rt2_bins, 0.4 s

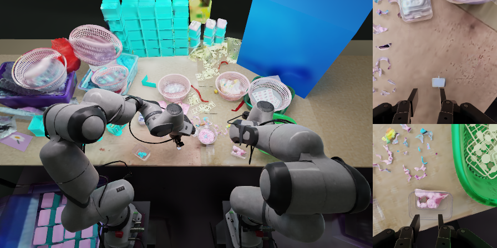R 350 -331 129, 0 0 -100, -34 -94 0, 31. L 398 43 50, 1 1 -100, -86 -51 -1, 36. Camera -142 -14 1146, 52 0 -85, 0 -100 0

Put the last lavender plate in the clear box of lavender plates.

0 128 128 128 128 128 128 167 125 124 127 128 128 130 152
